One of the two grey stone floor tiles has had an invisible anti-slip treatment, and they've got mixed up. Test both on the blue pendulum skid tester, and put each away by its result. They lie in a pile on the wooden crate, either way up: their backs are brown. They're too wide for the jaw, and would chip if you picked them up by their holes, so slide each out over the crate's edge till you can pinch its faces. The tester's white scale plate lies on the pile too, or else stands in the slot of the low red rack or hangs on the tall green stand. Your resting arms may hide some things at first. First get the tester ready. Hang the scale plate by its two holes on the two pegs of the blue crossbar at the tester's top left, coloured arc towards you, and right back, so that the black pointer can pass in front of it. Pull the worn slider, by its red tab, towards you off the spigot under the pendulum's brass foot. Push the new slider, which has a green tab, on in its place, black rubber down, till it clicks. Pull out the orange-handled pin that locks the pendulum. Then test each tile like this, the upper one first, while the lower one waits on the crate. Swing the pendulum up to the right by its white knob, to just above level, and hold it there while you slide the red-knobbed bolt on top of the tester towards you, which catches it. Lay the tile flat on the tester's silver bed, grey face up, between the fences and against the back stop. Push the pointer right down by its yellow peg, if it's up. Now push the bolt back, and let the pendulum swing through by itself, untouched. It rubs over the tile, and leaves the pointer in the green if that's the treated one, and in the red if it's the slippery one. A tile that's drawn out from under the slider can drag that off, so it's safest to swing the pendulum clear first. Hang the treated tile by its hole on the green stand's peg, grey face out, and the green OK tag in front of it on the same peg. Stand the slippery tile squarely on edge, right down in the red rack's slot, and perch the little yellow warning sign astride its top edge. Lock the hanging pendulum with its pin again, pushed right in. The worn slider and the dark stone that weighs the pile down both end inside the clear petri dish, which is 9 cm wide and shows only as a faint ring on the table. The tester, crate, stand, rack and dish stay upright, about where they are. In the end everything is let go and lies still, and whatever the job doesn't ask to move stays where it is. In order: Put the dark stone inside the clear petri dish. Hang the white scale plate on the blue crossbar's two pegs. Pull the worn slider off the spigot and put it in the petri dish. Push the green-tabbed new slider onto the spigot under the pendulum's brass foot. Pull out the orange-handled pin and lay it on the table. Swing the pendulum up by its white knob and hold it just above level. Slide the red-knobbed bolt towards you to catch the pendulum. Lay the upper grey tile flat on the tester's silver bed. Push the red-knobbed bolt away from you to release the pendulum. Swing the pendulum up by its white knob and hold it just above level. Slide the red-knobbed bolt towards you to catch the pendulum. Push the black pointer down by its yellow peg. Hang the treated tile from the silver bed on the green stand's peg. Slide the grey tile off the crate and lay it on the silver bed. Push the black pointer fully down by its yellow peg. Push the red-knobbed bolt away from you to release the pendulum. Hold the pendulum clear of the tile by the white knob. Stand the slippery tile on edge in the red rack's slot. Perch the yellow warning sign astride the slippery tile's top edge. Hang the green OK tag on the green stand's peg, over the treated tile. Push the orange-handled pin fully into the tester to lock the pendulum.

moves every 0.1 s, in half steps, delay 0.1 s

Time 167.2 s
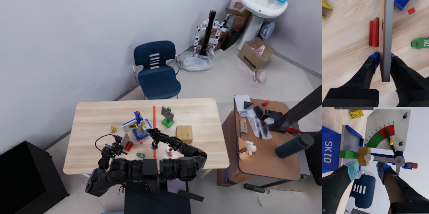C561 R472803373415521548481402510030e554770315 L429822351520588544591500458007e411765275

L504492507
L504494507
L503494505
L502496503
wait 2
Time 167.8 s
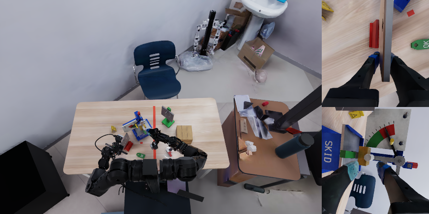C561 R472803373415522548481402510030e554770315 L429822351521587545591500458007e411765276

hold
L501504502
L502510503499504498494
L500514504
L498518501
L499518498
L499516498
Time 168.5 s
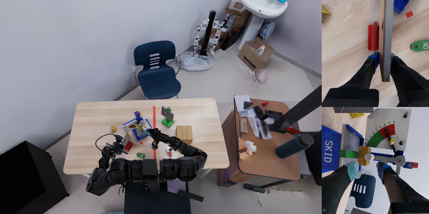C561 R472803373415522548481402510030e554770315 L430824352523587545590499456007e412766277

L497516499
L498516501
L497512499
L499506498
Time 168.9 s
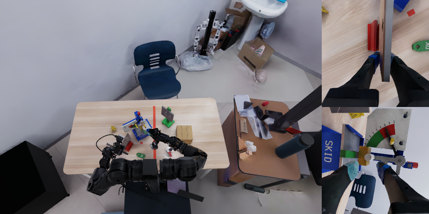C561 R472803373415522548481402510030e554770315 L430826352523587544590498456007e412767277

hold
hold
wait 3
L500512500
L500520500
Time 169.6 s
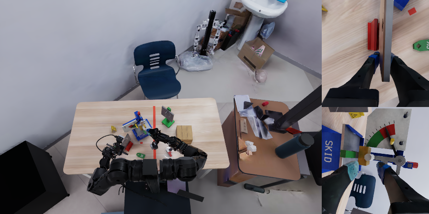C561 R472803373415522548481402510030e554770315 L430827352523587545590499456007e413767277

L499522498
L497520499
L498516501
L501512502
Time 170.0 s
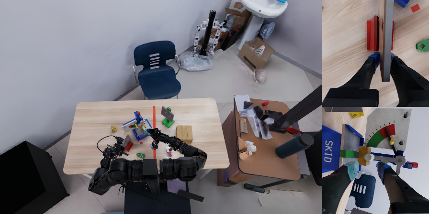C561 R472803373415522548481402510030e554770315 L430831352523587545590499456007e414768278

L501508502500500500516
L501506497500500500516
L499506494498500501513
L497504495
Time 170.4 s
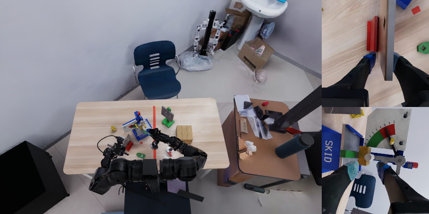C561 R472803373415522548481402510030e554770315 L430831353523586546590499456022e414768278

L498504497
L497504495
L499504494
L494482485
L487460477
L476452474500498500500
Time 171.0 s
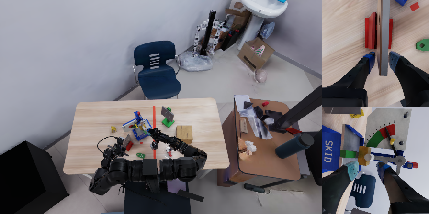C561 R472803373415522548481402510030e554770315 L429828349524587544590498456022e413766275

L468456476502492499500
L444478474498482497500
L423492477497472495500
L401494496501462497505
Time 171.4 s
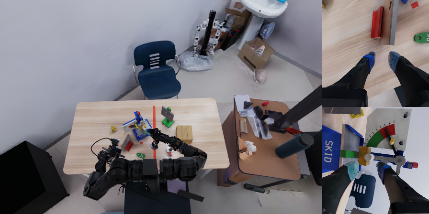C561 R472803373415522548481402510030e554770315 L420824345521586546594496466022e410762271

L396492510501458497505
L408488540504456500507
L419488559505456502505
L446488588511460503505
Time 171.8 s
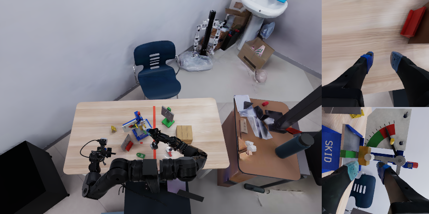C561 R472803373415522548481402510030e554770315 L402822351506585552600496495030e410763274

L464494600509460504500
L495504610511464503500
L509508619512468505500
L528514612511474503500
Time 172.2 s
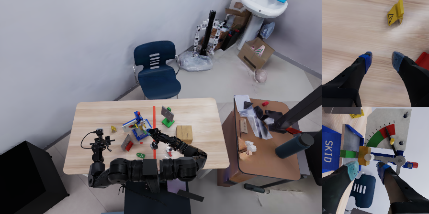C561 R472803373415522548481402510030e554770315 L398823371488582556598499521033e415770289

L535514609514476504500
L533516587511480503500
L531516568507486501500
L513508536503492501500
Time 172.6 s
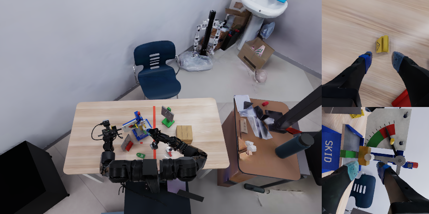C561 R472803373415522548481402510030e554770315 L404826389479577560594500534033e423775304

L505500513
hold
hold
hold
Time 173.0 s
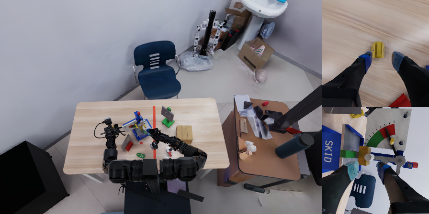C561 R472803373415522548481402510030e554770315 L405827390478577560594499535033e425775308

hold
L491512509500502500500
L487526518
L489534513
L498536505497502499500
L503522501498502501468
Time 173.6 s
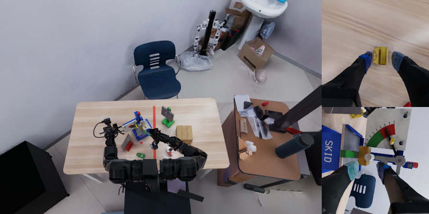C561 R472803373415522548481402510030e554770315 L403832393478577560594500534033e426773312

L500508500500500500468
L503500501502500499481
L503500501500500500495
L503500501500500500495
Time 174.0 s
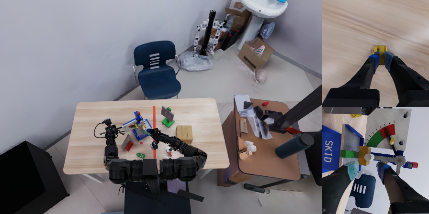C561 R472803373415522548481402510030e554770315 L402833393478577560594501534007e426773312

L502502499499500498495
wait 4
L501478502
L501456502
L495434498508512498495
L482428489509520495495
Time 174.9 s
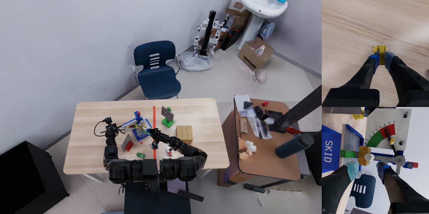C561 R472803373415522548481402510030e554770315 L404824393483577562596498529007e422773308

L486424467510528497495
L501418453511532496495
L519424432508536498495
L528426427505534502495
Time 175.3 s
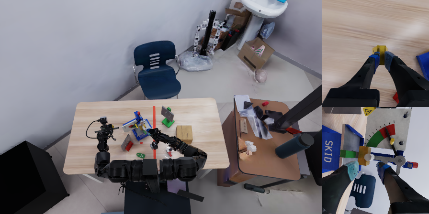C561 R472803373415522548481402510030e554770315 L405809383500573569600493507007e414769295

L545432425502536503495
L552438425502536503495
L567452428500538504495
L576462430498540508495
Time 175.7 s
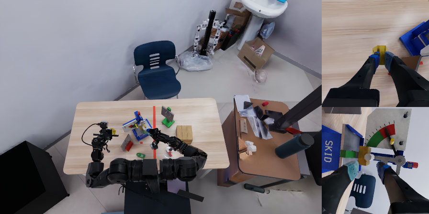C561 R472803373415522548481402510030e554770315 L414799371513572568599495486007e409765283

L585478443495540507495
L588490456493538508495
L574506472494532506495
L563518481494526506495
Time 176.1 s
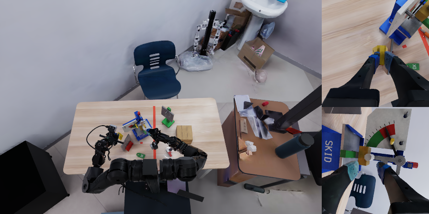C561 R472803373415522548481402510030e554770315 L430796362527575561592498462007e408762277

L532532491496514505495
L513536499
L503524501
L501512497
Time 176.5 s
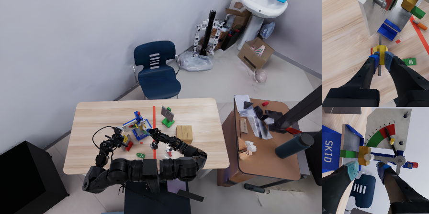C561 R472803373415522548481402510030e554770315 L434802361528577557590499456007e408763278

hold
hold
hold
L498518501
L497534502501502497495
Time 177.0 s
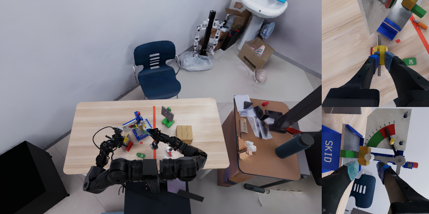C561 R472803373415522548481402510030e554770315 L434804361529576558590500456007e409763278

L499542498
L500538500
L503530501
L500528500
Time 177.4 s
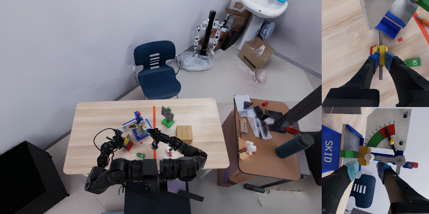C561 R472803373415522548481402510030e554770315 L434810361530576557589499455007e410765278

L500522500
L500520500
L501510502
L500504500
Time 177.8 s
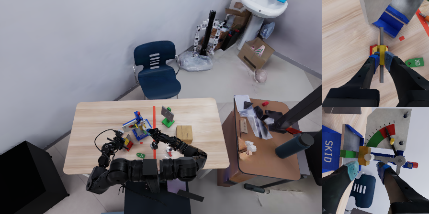C561 R472803373415522548481402510030e554770315 L434814361530576557590499455007e411766278

hold
hold
hold
R516496491494506506500 L502500499500500500516
R531492482485512511500 L502500499500500500516
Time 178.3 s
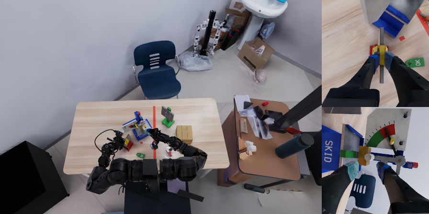C561 R473803373415521549482402512030e556770314 L434813361530576557589499455009e411766278

R548490471479518516500 L500500500500500500512
R552486466476520518500
R557488463474520519500
R558484465473522522500
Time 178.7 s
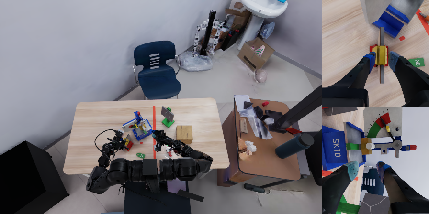C561 R484800368420520557497404529030e562767307 L434813361530576558589499455021e411766278

R551488469477520517500
R541490470481516515500
R521494484489508509500 L496480493
R507498492 L494456485
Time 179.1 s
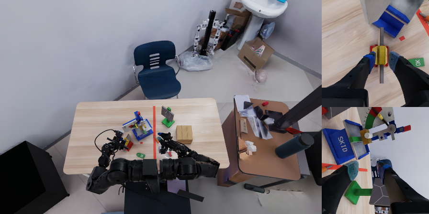C561 R492799363425520563510409541030e568763300 L434813361530576557589498455021e411765277

L489448476498500501500
L486454471495500503500
L492480452484504509516
L497496437477506513516
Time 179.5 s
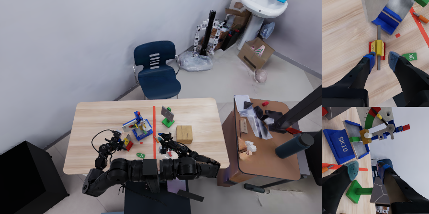C561 R492798363425520563510409541030e568763300 L432805355529580553589498455027e408761274

L519518432468504513524
L536528437466502517516
L562548447466500517531
L577556462468498516524
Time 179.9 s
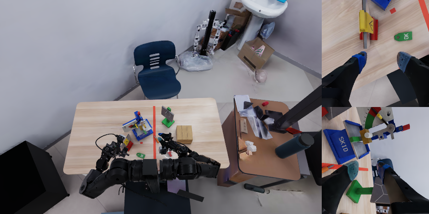C561 R492798363425520563510409541030e568763300 L437812342518593533590498455061e409761276

L587568479468494513525
L585574492471492514514
L571584504471488514507
L564588508471486514500e570548576
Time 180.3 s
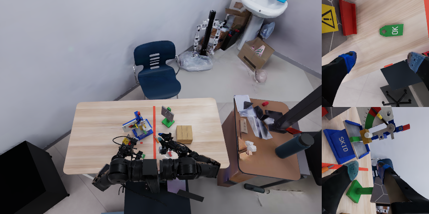C561 R492798363425520563511409541030e568763300 L455828339506599511593498462086e420774288

L542578513475486512500e554528568
L524564514481488511500
L506536510490492506500
L504514503
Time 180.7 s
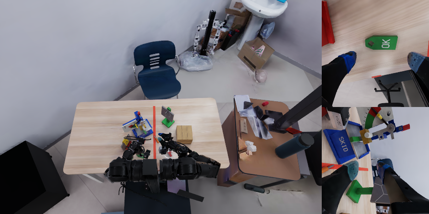C561 R492798363425520563511409541030e568763300 L460839340501600499595499469086e428779296

hold
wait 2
L498516501
L497532502
L498536497
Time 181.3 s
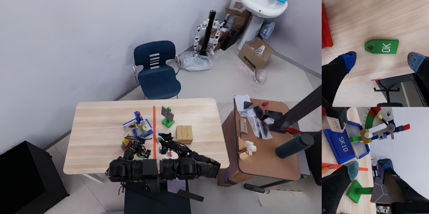C561 R492798363425520563511409541030e568763300 L459842341500600501595500469086e430779297

L500532496
L503520496498502501460
L503508496498500501460
L506502494499500498460
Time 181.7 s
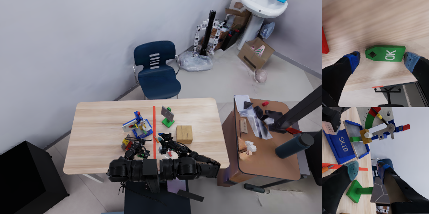C561 R492798363425520563511409541030e568763300 L459845342499600501595501468063e431780297

L502502495499500498460
L503502496499500498460
L503502496499500498460
L503502496
